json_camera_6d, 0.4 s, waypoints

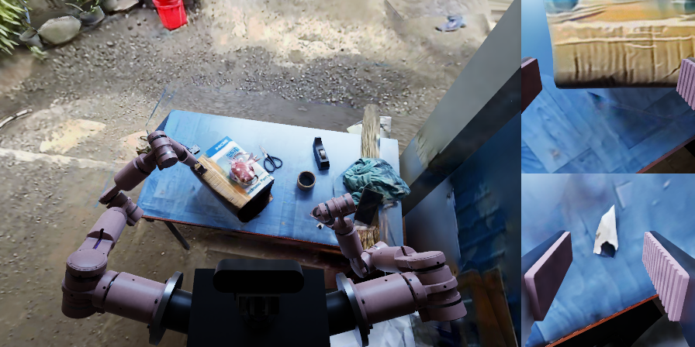R 257 192 1251, 19 22 96, 81 51 -28, 46. L -249 -37 1232, 19 21 96, 69 66 -28, 80. Camera 1269, 0 -50 -87
{"right": {"position": [0.257, 0.192, 1.251], "rotation": [0.549, -0.832, 0.086, 0.814, 0.508, -0.281], "gripper": 0.046}, "left": {"position": [-0.249, -0.037, 1.232], "rotation": [0.696, -0.718, 0.019, 0.693, 0.665, -0.278], "gripper": 0.080}}

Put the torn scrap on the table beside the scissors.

{"right": {"position": [0.257, 0.192, 1.251], "rotation": [0.548, -0.832, 0.085, 0.815, 0.509, -0.279], "gripper": 0.039}, "left": {"position": [-0.249, -0.037, 1.232], "rotation": [0.696, -0.717, 0.019, 0.693, 0.665, -0.278], "gripper": 0.081}}
